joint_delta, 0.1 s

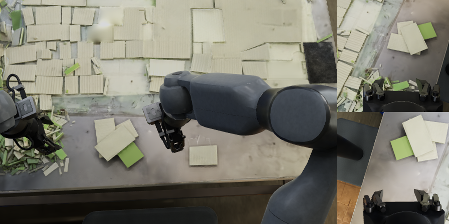R joints 63 72 -120 103 66 -19 -39, 409 -81 90, -7 9 -99, 95 31 -4, 72. L joints -72 -42 125 -109 -71 32 29, 420 224 132, 10 -25 -96, -94 -34 -1, 73. Camera 99 -66 1251, 32 -1 -95, -5 -100 0

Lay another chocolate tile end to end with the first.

R472524534458488508467501 L500500500500500500500501
